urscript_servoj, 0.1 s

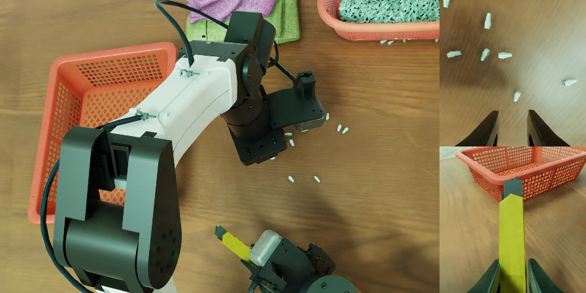R joints 73 116 37 64 10 3, 172 190 78, 46 85 -26, 88 -48 0, 20. L joints -9 110 73 -51 1 57, 348 201 42, 3 -2 -100, -90 -43 -2, 21. Camera -1 -2 852, 38 30 -88, 14 -95 -27
servoj([1.2747, 2.0173, 0.6377, 1.1179, 0.1828, 0.0468]) # right
rq_move(200) # right
servoj([-0.1524, 1.9159, 1.2787, -0.8917, 0.0172, 0.9875]) # left
rq_move(197) # left

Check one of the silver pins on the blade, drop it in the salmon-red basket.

rq_move(255) # right
servoj([-0.1558, 1.9504, 1.2664, -0.8995, 0.0066, 0.9999]) # left
rq_move(199) # left
